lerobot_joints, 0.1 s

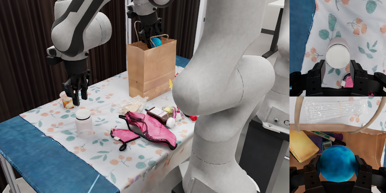R joints 10 9 15 -114 -22 113 -10, 527 -83 256, 0 -33 -94, 0 -94 33, 49. L joints -18 3 29 -139 -1 142 -55, 475 350 162, 0 1 -100, 38 -92 -1, 39. Camera -241 750 616, 61 -62 -49, -71 -71 1
{"right_j1.pos": 10.1, "right_j2.pos": 9.4, "right_j3.pos": 14.8, "right_j4.pos": -114.0, "right_j5.pos": -21.6, "right_j6.pos": 113.1, "right_j7.pos": -9.7, "right_grip.pos": 57, "left_j1.pos": -17.7, "left_j2.pos": 2.7, "left_j3.pos": 29.3, "left_j4.pos": -139.4, "left_j5.pos": -1.5, "left_j6.pos": 141.8, "left_j7.pos": -54.6, "left_grip.pos": 46}

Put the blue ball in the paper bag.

{"right_j1.pos": 9.7, "right_j2.pos": 11.8, "right_j3.pos": 14.0, "right_j4.pos": -117.1, "right_j5.pos": -23.5, "right_j6.pos": 118.6, "right_j7.pos": -8.0, "right_grip.pos": 10, "left_j1.pos": -17.7, "left_j2.pos": 2.7, "left_j3.pos": 29.3, "left_j4.pos": -139.4, "left_j5.pos": -1.5, "left_j6.pos": 141.8, "left_j7.pos": -54.6, "left_grip.pos": 46}
